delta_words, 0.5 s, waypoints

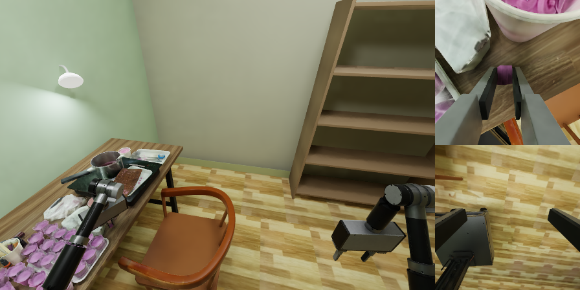R 431 632 323, 0 100 1, 100 0 -4, 82. L -457 718 502, -22 96 19, 67 0 75, 14. Base. Camera 751, 0 53 85, 100 0 0

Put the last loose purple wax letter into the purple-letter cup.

R right 0 L left 11 up 68 away 21 tipnear 1 tipright 2 close 6 B500500500
